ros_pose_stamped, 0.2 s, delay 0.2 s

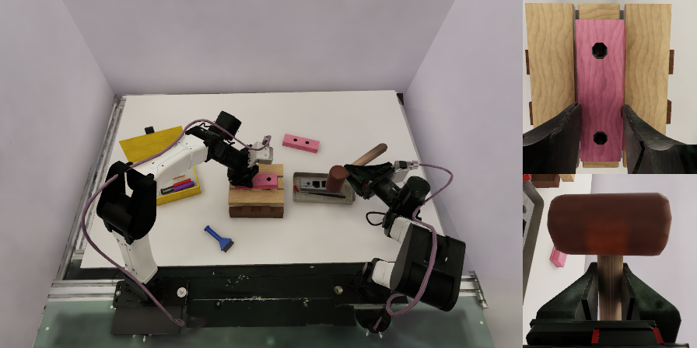R 302 -263 168, 84 53 -10, 9 5 100, 25. L 313 24 114, -3 -69 -73, -100 3 1, 40. Camera -177 -4 944, 52 0 -85, -1 -100 0
right_pose: {position: {x: 0.3023, y: -0.2625, z: 0.1679}, orientation: {x: 0.358, y: 0.649, z: 0.589, w: 0.322}}
right_gripper: {position: 0.0253}
left_pose: {position: {x: 0.3133, y: 0.0236, z: 0.1141}, orientation: {x: 0.649, y: -0.665, z: 0.253, w: 0.268}}
left_gripper: {position: 0.0398}

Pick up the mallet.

right_gripper: {position: 0.0006}
left_pose: {position: {x: 0.3132, y: 0.0235, z: 0.1107}, orientation: {x: 0.657, y: -0.674, z: 0.236, w: 0.244}}
left_gripper: {position: 0.0000}
